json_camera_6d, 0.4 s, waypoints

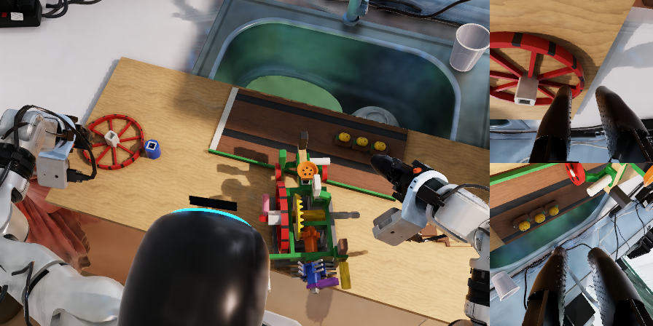R 207 2 805, -38 -38 85, -79 -34 -51, 21. L -293 -49 954, 7 -2 100, -98 -17 7, 23. Camera 860, 0 -47 -88
{"right": {"position": [0.207, 0.002, 0.805], "rotation": [-0.483, 0.859, 0.170, -0.791, -0.345, -0.505], "gripper": 0.021}, "left": {"position": [-0.293, -0.049, 0.954], "rotation": [-0.166, 0.986, 0.029, -0.983, -0.168, 0.069], "gripper": 0.023}}

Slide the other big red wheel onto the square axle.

{"right": {"position": [0.207, 0.002, 0.805], "rotation": [-0.483, 0.859, 0.170, -0.791, -0.344, -0.507], "gripper": 0.020}, "left": {"position": [-0.291, -0.047, 0.967], "rotation": [-0.155, 0.988, 0.025, -0.984, -0.156, 0.081], "gripper": 0.023}}
